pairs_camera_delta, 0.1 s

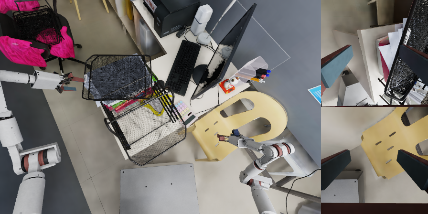R 400 178 850, -11 0 99, 99 -2 11, 78. L -435 -118 730, 52 -1 85, 75 -46 -46, 78. Base. Head 20 38. Camera 796, 9 -30 -95

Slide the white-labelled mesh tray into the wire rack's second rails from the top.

R: position x=+0 y=+0 z=+0 | L: position x=-7 y=+0 z=-1
